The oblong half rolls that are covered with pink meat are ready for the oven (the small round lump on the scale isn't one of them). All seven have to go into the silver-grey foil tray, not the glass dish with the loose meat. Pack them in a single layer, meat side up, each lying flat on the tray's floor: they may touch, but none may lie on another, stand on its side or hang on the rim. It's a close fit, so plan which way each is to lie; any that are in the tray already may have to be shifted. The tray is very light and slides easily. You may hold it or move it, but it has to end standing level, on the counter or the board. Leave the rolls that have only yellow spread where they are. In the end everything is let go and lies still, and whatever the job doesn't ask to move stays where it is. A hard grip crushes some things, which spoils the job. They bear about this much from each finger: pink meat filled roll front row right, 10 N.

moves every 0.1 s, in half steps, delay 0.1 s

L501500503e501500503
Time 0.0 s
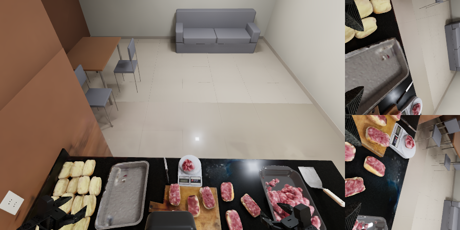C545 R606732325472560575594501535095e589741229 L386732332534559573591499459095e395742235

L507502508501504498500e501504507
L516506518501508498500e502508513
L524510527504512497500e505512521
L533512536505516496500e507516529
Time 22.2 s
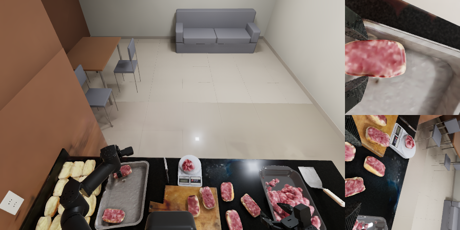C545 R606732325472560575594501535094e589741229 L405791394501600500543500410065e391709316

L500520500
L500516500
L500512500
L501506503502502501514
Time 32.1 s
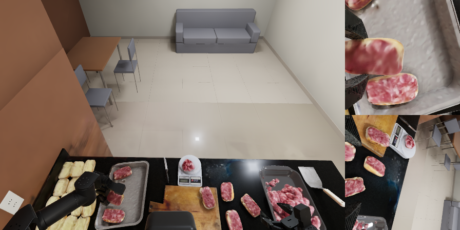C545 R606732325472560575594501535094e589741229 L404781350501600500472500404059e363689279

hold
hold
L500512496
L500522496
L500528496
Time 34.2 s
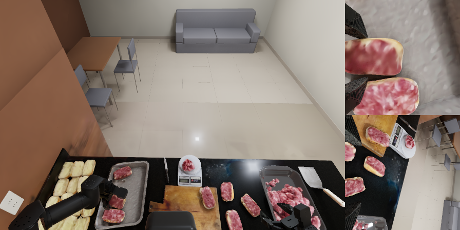C545 R606732325472560575594501535094e589741229 L404795349501600500473500404070e365691283

L500496500
L500494500
L501482503
L501472503
L502466505
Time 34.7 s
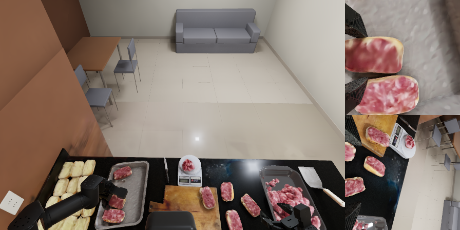C545 R606732325472560575594501535094e589741229 L404793348500600499473499404070e365691283

L502466505
L502468505
L502468505503500499525
L500468504503500499525
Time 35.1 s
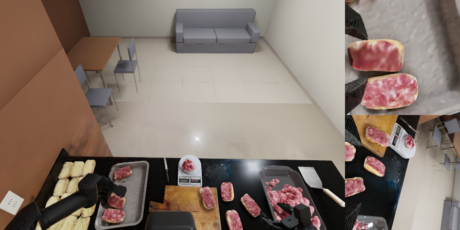C545 R606732325472560575594501535094e589741229 L404787348501600499473499404072e364690281

L500466504502500501519
L502466505502500501508
L502474505
L500488504
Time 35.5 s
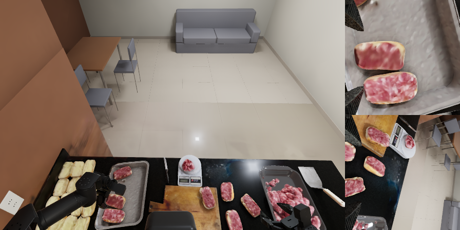C545 R606732325472560575594501535094e589741229 L404782349500600499473499404096e364689279

L501496503
L501496503
L501496503
L501498503
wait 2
R498500504e501500503
R493500512501494498500e502502508
R485500524503488495500e505506516
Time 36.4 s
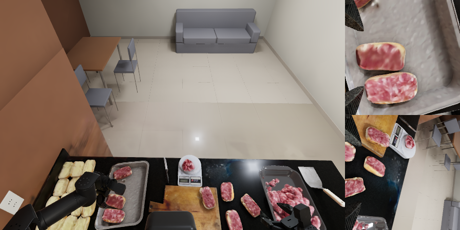C545 R606732326471560575594501535094e589741229 L404781349500600499473500404095e364689279

R478500536506482494500e504508525
R470500547507478492500e507510533
R460500556507472490500e511510542
R451498565510466490500e512510550
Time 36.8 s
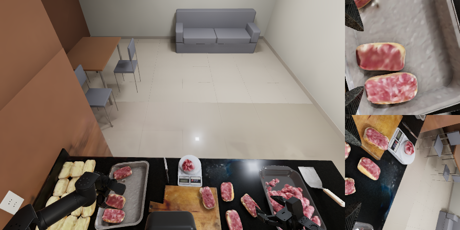C545 R600732335463559572586493550094e590743236 L404781349500600500473500404095e364689279

R443498571511464488500e512510557
R431496576513460484500e511508563
R421494578515456481500e513506568
R412494578517454477500e513502573
